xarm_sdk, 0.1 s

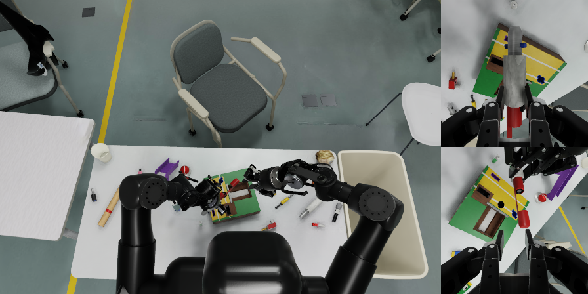R 368 -51 294, 13 50 -85, 55 68 48, 32. L 320 66 203, 19 -15 -97, 72 70 3, 28. Camera 28 29 1372, 41 3 -91, 6 -100 0
right.set_servo_cartesian([367.8, -51.1, 293.9, 150.5, -10.9, 147.0])
right.set_gripper_position(311)
left.set_servo_cartesian([319.7, 66.1, 203.0, 178.1, 13.8, 133.7])
left.set_gripper_position(272)

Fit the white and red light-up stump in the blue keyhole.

right.set_servo_cartesian([367.9, -50.8, 294.4, 150.5, -10.7, 147.1])
right.set_gripper_position(299)
left.set_servo_cartesian([321.9, 59.1, 206.0, 177.4, 13.7, 130.0])
left.set_gripper_position(0)
